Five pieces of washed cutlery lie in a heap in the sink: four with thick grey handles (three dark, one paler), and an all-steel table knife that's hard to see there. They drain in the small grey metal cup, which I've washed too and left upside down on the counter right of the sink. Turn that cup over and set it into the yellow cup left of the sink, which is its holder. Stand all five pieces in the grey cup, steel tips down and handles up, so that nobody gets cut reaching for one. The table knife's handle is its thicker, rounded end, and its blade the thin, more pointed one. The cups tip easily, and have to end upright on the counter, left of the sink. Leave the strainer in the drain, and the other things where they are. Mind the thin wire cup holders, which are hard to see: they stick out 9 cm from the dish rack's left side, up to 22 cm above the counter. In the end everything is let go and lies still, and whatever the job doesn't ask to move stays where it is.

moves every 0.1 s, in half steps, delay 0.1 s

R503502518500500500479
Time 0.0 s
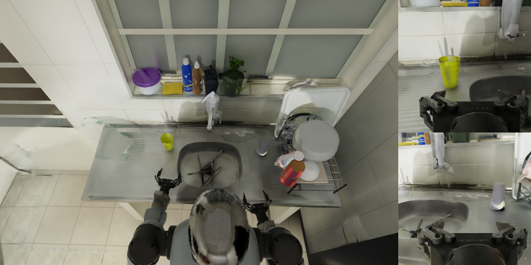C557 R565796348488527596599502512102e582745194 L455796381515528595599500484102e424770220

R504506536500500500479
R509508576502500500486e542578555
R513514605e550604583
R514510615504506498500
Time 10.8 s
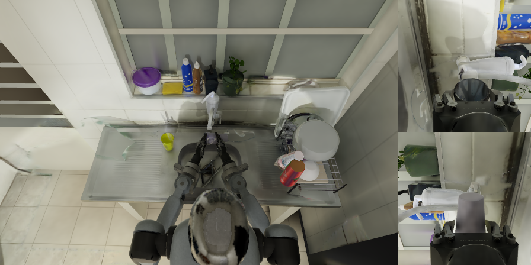C557 R518772419469499595499600501079e584792270 L505772417538500592500400500070e435792267

R500502500500500500506 L496498502
L496498502
L498498502
L498498502
R503502488 L480494501
R508502473 L464490500
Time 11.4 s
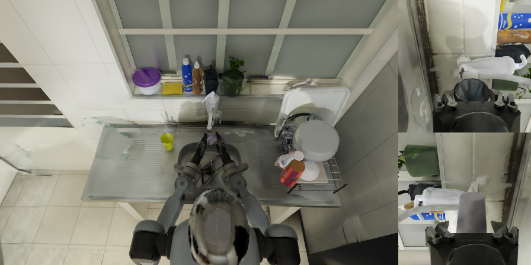C557 R518772418469499595499600501085e585791268 L504772417538500592500400500070e432791267

R520500446 L444488500501502516490e424480509
R529498426e550480434 L436488498502506530490e403472517
R536498413496492498500e571466425 L434476505505506542490
R536498409494484496500 L444476508505508546490
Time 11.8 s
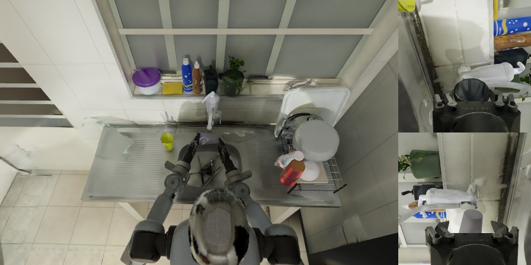C557 R523773404466500594499600499085e594787257 L492771417540508591520402499070e419787270

R550496414496486494500 L445472514507508548490
R550498416496484496500 L443474518507506550490
R554500418496484496500 L445474522507506550490
R559502420496484494500 L446474524505508550490
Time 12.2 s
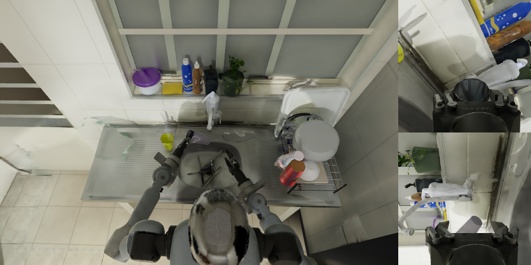C557 R533773387455504589501600496085e611773242 L481766420541519589553416493070e403778278

R557504420494484494500 L446474524505508550490
R557504422494484494500 L444472526507506550490e453454541
R557504422494484494500e554384438 L446476524507506550490e455450539
R559508422493484492500e538384439 L444478526505506548490
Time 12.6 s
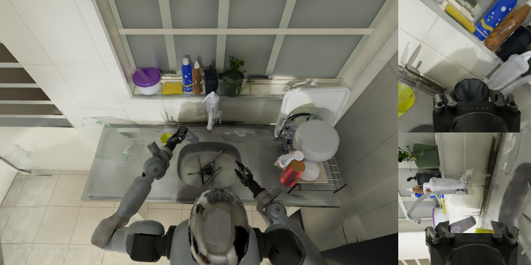C557 R544773370444509583504600492085e625751229 L470762425537530588580441486070e392767287

R559508420493484492500 L442482526503506550490
R559508420494484494500 L442482526505506550490
R553508430494486494500 L442484526505506550490e444408532
R552510442494490494500 L442492524505506548490e446402528
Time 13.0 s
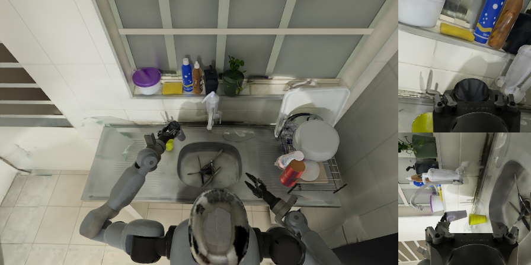C557 R555774354435514574509599489085e629732218 L459758429530539587594474479070e383754294

R537506461496494496500 L441500518505506544490
R524506476498496498500e514450501 L447512514503504538490
R511500489e525456516 L457512511501500520490
R504506496 L463510509e475446492
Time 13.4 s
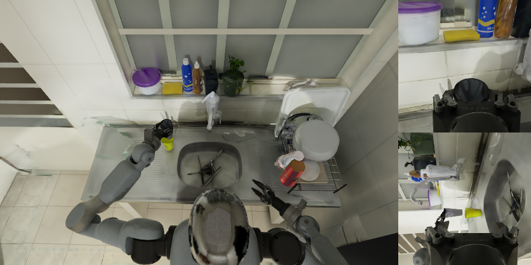C557 R560775348432516572510599488085e629723215 L449759432522543587597499475070e376742296

L476508506e480452495
Re506490506 L484502503
Re506490506 L496500502
L494500502
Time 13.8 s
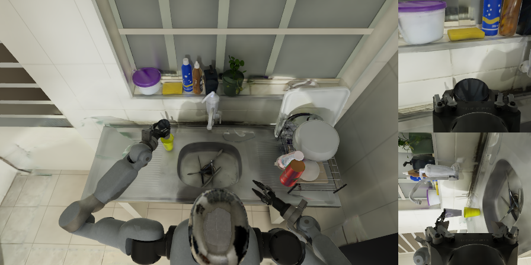C557 R560775348432517571511599487085e631720217 L447760432522543587597500476070e374736295

L496500502
L496500502
L496500502
L496498502
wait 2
